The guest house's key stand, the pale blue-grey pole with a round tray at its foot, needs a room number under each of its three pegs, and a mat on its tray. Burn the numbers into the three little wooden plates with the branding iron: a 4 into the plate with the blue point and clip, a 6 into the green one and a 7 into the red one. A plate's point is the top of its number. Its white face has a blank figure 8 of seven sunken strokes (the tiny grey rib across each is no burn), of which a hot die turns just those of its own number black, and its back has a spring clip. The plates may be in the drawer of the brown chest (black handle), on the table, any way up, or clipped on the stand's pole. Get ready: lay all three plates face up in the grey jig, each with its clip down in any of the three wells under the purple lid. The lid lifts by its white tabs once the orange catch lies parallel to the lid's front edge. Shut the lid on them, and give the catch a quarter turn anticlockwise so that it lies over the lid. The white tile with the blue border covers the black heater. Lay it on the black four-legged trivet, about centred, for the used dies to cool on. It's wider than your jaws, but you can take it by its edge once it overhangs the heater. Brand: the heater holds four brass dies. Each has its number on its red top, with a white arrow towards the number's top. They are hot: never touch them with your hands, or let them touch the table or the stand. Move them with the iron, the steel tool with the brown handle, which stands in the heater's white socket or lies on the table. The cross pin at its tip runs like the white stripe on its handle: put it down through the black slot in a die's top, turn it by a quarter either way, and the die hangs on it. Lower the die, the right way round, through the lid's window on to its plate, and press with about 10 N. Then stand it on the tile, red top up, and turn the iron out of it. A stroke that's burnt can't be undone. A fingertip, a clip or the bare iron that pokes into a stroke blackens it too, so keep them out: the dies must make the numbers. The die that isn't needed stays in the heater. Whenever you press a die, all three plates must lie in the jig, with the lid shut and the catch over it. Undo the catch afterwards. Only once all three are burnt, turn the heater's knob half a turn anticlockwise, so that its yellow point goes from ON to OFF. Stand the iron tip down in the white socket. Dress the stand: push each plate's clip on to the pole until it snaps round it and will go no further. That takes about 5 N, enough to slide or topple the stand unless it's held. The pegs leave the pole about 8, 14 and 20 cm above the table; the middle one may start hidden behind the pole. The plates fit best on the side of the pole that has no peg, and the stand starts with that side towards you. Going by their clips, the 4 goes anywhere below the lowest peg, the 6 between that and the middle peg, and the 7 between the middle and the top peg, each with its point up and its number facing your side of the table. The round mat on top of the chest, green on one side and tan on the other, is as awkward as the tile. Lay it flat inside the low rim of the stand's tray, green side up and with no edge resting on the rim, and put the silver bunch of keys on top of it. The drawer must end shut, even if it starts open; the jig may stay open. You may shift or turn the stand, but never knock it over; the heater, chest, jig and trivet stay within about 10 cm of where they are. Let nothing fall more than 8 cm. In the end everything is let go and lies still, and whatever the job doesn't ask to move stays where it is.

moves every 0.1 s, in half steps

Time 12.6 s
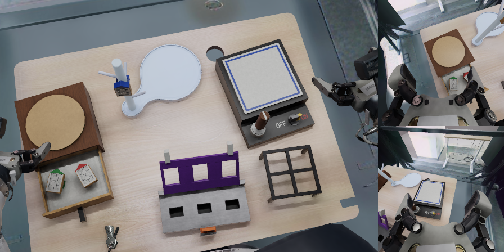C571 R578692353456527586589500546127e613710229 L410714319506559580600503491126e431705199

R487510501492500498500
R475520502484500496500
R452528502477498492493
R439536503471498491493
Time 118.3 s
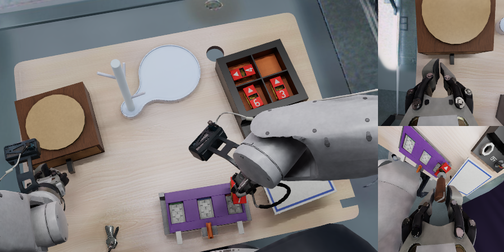C571 R529708291496600500565503576026e601607287 L419740306481577561595500531000e413615261

R489516468500486500490
R490512475502488500490
R493510480502490500490
R497510489e499512510
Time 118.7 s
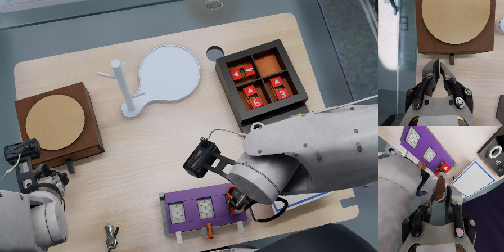C571 R528711287497600500559502581026e598608289 L419740306481577561595500531000e413615261

R497512495e501516511
R497514495
R497514497
R499516498
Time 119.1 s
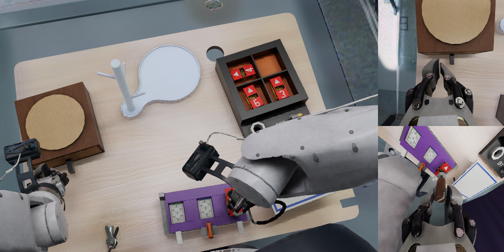C571 R527713286496600500558502581026e598610291 L419740306481577561595500531000e413615261

R500512498
R502504499
R500500500
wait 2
R502500500498500501490
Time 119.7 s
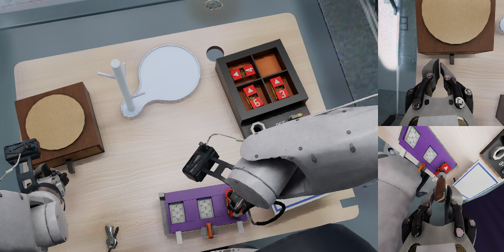C571 R527714286496600500558502581026e597611291 L419740306481577561595500531000e413615261

R503500503
R503502503498504500490
R501502502
R501506502
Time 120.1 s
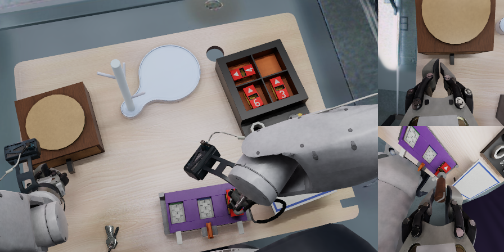C571 R528715286496600499559503580026e598611291 L419740306481577561595500531000e413615261

R500510502
R500510502
R500510500
R500512500
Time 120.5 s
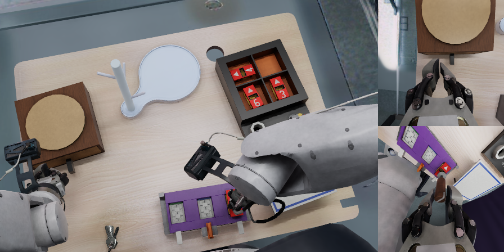C571 R528716286496600499559503580026e598612292 L419740306481577561595500531000e413615261

R500512500
R502512500
R502510500
R500506500
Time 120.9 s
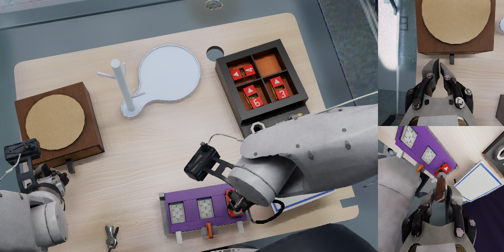C571 R528718287496600499559503580026e597613293 L419740306481577561595500531000e413615261

R500504500
R500504500
R500504500
R500504500
R500504500
R502504499
R502504499
R500504500
R500504500
R502504499
R502504499
R502504500
R500502500
hold
R500498500
R500494500
R500492500
R498490500
R498486500
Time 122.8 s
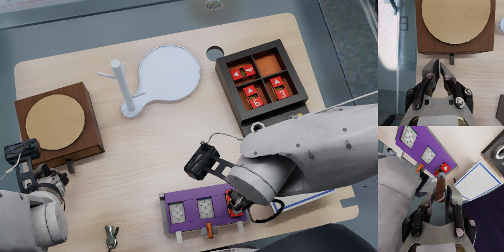C571 R528717287497600499560503580026e597612292 L419740306481577561595500531000e413615261

R498482500
R498480500
R498480501
R498488501
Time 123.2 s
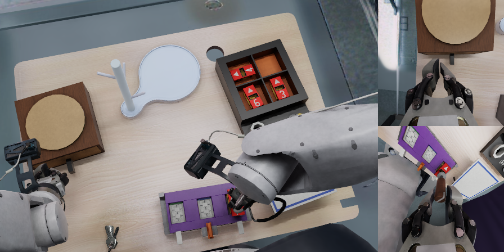C571 R528714287497600499560503580026e598611291 L419740306481577561595500531000e413615261

R498494500
hold
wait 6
R500486502
R500470500
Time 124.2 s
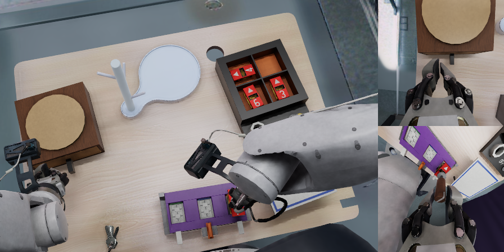C571 R528711286497600498560503580026e600610289 L419740306481577561595500531000e413615261

R518468511502496500490
R538474520501492502490
R560488524502490500490
R569498522500490500490
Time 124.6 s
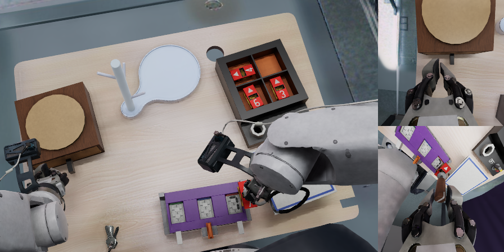C571 R536707290495600499554503584026e609609283 L419740306481577561595500531000e413615261

R572504518498490500490e574528467
R572504518500492500490e575538463
R571504514500492500490
R571502514498490500490
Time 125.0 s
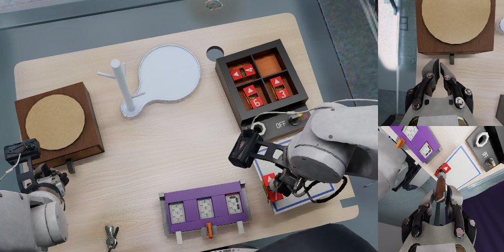C571 R551707294496600499546503589026e624615275 L419740306481577561595500531000e413615261

R572502516498490500490
R572502518500492500490
R566502515500492500490
R539502508
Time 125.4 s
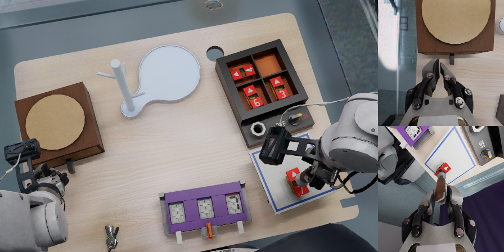C571 R564708297496600498540503592026e635623266 L419740306481577561595500531000e413615261

R533504508500496502490
R539504510
R537504509498498500490e514502470
R529504507500496500490e503482478
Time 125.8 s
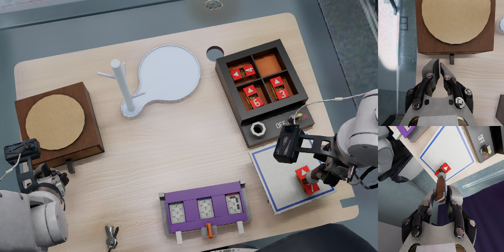C571 R571708298496600498536504593026e639627261 L419740306481577561595500531000e413615261

R523502506
R516508504
R514510503500498500490e493478494
R514512502e491468496
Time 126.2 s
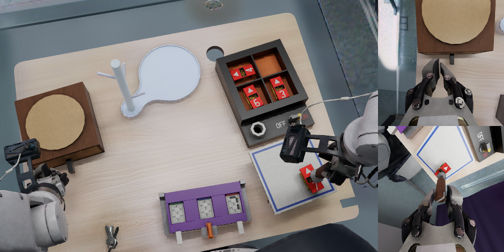C571 R573709299495600498535503594026e639625258 L419740306481577561595500531000e413615261

R516508502
R508512502
R502514500e490480508
R502514499e488476507
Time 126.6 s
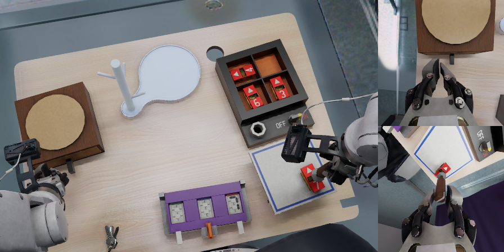C571 R574711300495600499535503594026e638622258 L419740306481577561595500531000e413615261

R507508498
R504504499
hold
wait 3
R500502498498516500490
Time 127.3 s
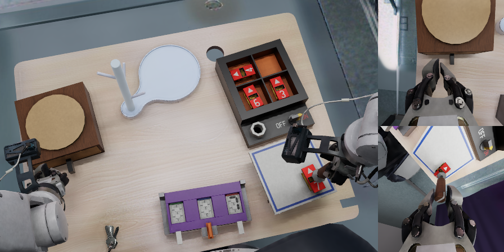C571 R575712300496600498537503593026e637620258 L419740306481577561595500531000e413615261

R500502498498532500490
R500500498500538500490
R500500498500538500490
R499500498500538500490
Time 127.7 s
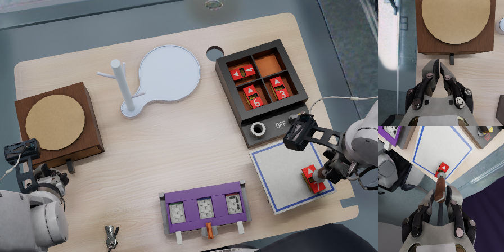C571 R575712300496600499558503581026e637620258 L419740306481577561595500531000e413615261

R500500498500538500490
R499500498500536500490
R499502498500536500490e501498496
R499502498500538502490
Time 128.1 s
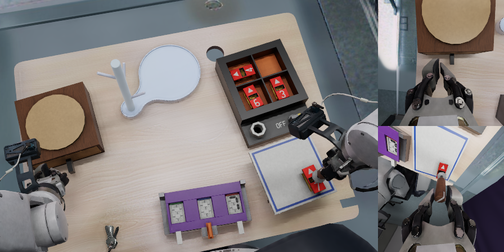C571 R575712299496600501581503559026e637620257 L419740306481577561595500531000e413615261

R500500498500538500490
R498500500500538500490
R497500497500538500490
R496500499500536502490
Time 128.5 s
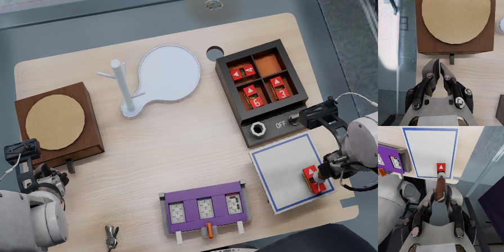C571 R575712299496600502594503533026e638622257 L419740306481577561595500531000e413615261

R496498499500536502490
R498500500500538500490
R496500499502538500490
R496500499501538502490
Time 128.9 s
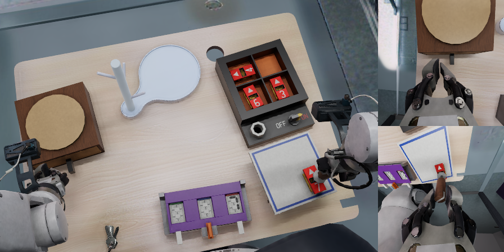C571 R575712299497600503600503505026e639625257 L419740306481577561595500531000e413615261

R495498497500536502490e488466499
R494498499500536502490e465416501
R509500504501538496490
R508502500501538496490
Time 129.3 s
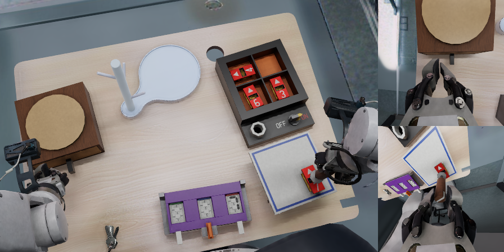C571 R574712299496600504597505477026e635616256 L419740306481577561595500531000e413615261

R504502499500536498490e468448502
R504500499499520498490e477466500
R506500500
hold
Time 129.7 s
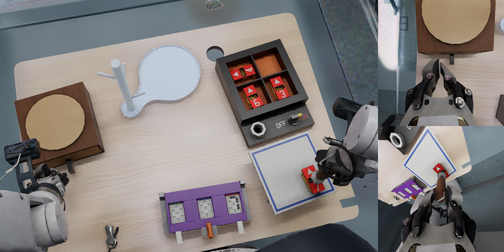C571 R574712299497600504594504465026e632610257 L419740306481577561595500531000e413615261

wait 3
R500498502500504500490
R498496501500506500490e472464503
R495494503500506500490e460450504
R503490503499504496490
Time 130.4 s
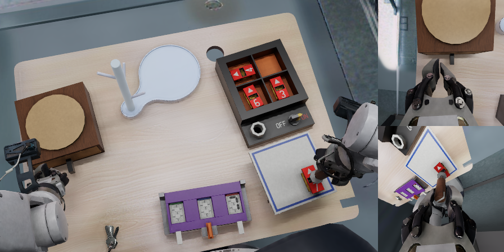C571 R573711299497600504592504462026e628605257 L419740306481577561595500531000e413615261

R504486501
R500484502e469462486
R500484502e458452485
R506476500
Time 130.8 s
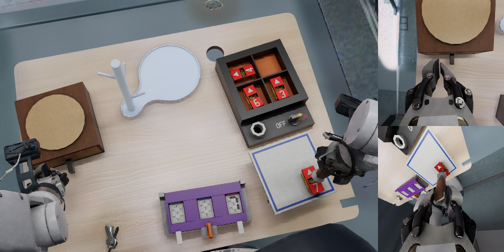C571 R573708299498600503592503462026e621597255 L419740306481577561595500531000e413615261

R504468499
R499468510e460460478
R493472519e446454486
R488490540
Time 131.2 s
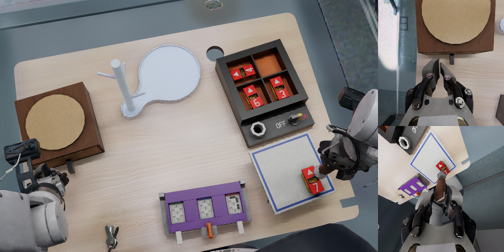C571 R572702301498600503592503461026e614591252 L419740306481577561595500531000e413615261

R473506559
R468512562e441490563
R466514561e433490559
R470514562500496498490
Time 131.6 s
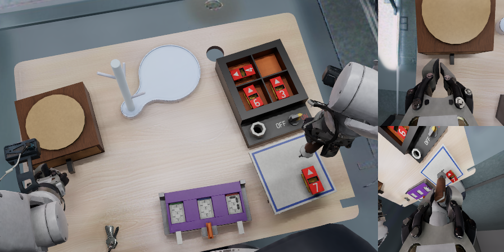C571 R566704314498600503592503461026e604590264 L419740306481577561595500531000e413615261

R468514562
R466514561
R465514563e449514553
R466514561e448516549
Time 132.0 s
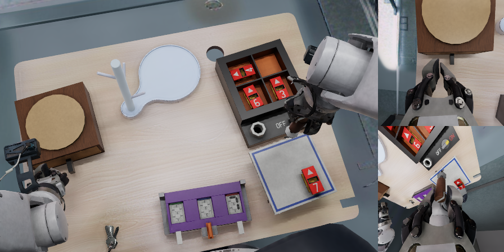C571 R560706324498600503593503462026e597592273 L419740306481577561595500531000e413615261

R467514564
R465516563500498500490
R466514561
R468514562
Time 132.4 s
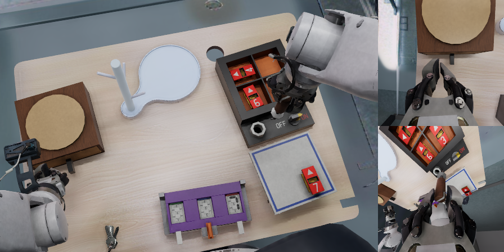C571 R553709339498600503593503463026e588598284 L419740306481577561595500531000e413615261

R467514564500498500490
R468514562
R480510538
R484510531
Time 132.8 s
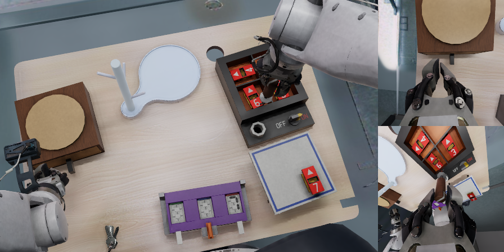C571 R548712348498600503593503464026e581604290 L419740306481577561595500531000e413615261

R484510531500498500490
R484510531
R487510526
R488508522
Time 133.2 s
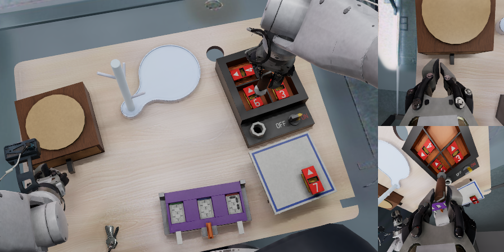C571 R545714354498600503593503464026e577608293 L419740306481577561595500531000e413615261

R490506516e478508507
R494508509e481506503
R503514505
R505516503
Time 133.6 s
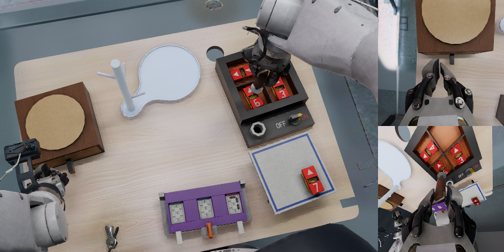C571 R543715355498600503594503465026e575609294 L419740306481577561595500531000e413615261

R501516504
R501512504
R501506502
hold
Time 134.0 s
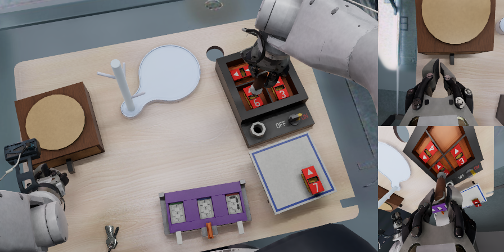C571 R544717356498600503594503465026e574611295 L419740306481577561595500531000e413615261

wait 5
R500504500
R498506500
R499510498500502500490
R499512498
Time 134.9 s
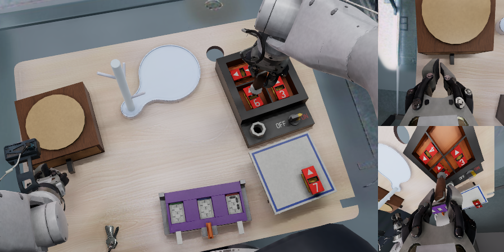C571 R544719356498600504593503464026e574611295 L419740306481577561595500531000e413615261

R499516498
R499516498
R499510498
R498508500
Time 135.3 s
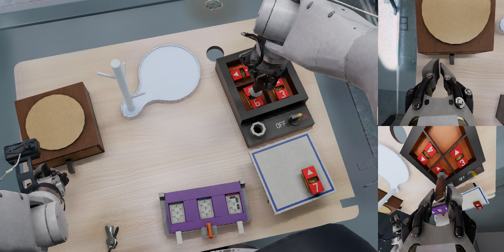C571 R544721356499600503593503464026e574613296 L419740306481577561595500531000e413615261

R498510500
R498506500
hold
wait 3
R499500498498484500490
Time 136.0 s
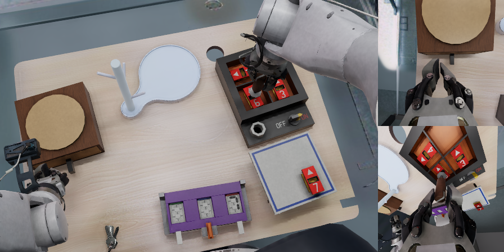C571 R544722356498600503593503464026e574613297 L419740306481577561595500531000e413615261

R500500498498468500490
R502500500500464500490
R504500501500464500490
R502500500500462498490
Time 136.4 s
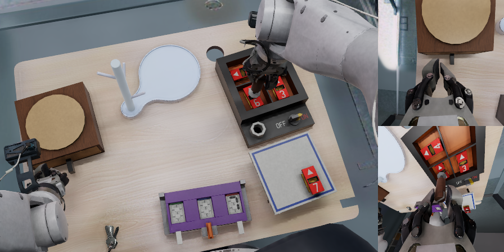C571 R543722356497600502599503489026e573613297 L419740306481577561595500531000e413615261

R502500500500462498490
R502500499500462500490e512506503
R504502501500462500490e514508503
R498502500500464502490
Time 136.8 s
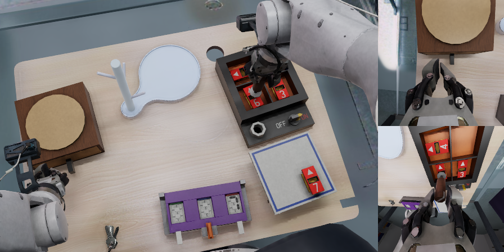C571 R544722356497600502598503521026e574614297 L419740306481577561595500531000e413615261

R498500500500462500490
R500500498499462498490
R502500500500462498490
R504500501500464500490e510506502
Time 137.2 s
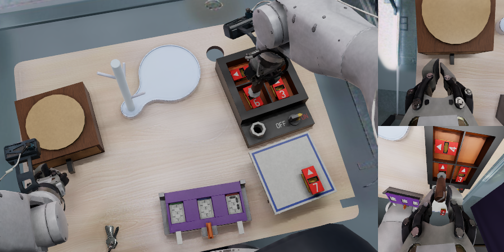C571 R543722356496600500589503545026e574614297 L419740306481577561595500531000e413615261

R504500501500464500490e512508503
R498500500500462500490
R498500500500462500490
R498500500500462500490
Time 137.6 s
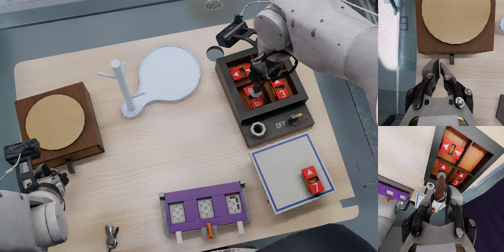C571 R544722356497600499574503568026e575615298 L419740306481577561595500531000e413615261

R500500500500462500490
R500500500500462500490
R500500502500464500490e511510505
R501502502500464498490e511510505
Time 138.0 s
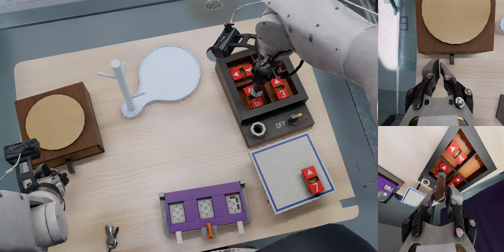C571 R544722356498600499548502587026e575616298 L419740306481577561595500531000e413615261

R496502499500462500490
R496500499500478502490
hold
hold
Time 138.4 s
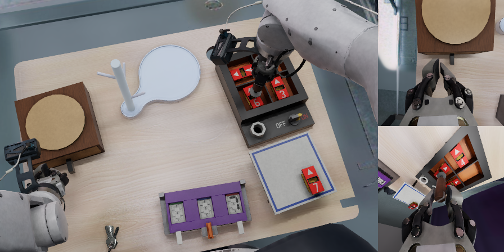C571 R544722356497600498537503593026e576617298 L419740306481577561595500531000e413615261

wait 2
R500500498
R501500496501498504490
R502498499
R502494499
R502490500
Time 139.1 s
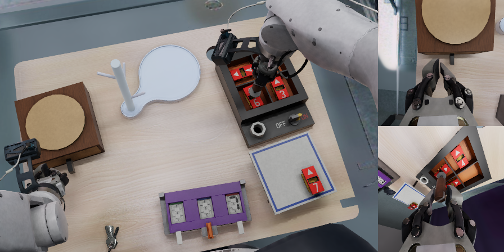C571 R544722356495600498536503593026e577616298 L419740306481577561595500531000e413615261

R502486499
R500484498
R500482500
R500488502
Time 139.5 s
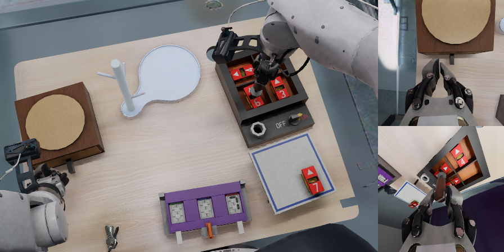C571 R544719355495600498536503593026e578615297 L419740306481577561595500531000e413615261

R500494502
hold
hold
R498468500
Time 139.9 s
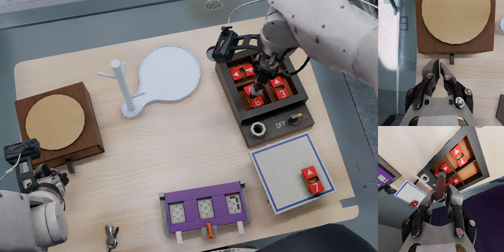C571 R544718355496600498536504593026e578614297 L419740306481577561595500531000e413615261

R499440498
R481450477502502500490
R465476452502506500490
R458492438
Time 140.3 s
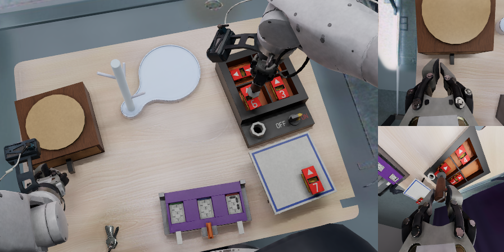C571 R540711349495600499539503592026e578607293 L419740306481577561595500531000e413615261

R458494438500502500490e506478483
R460496438500504500490e508480485
R457496435500504500490
R473498460
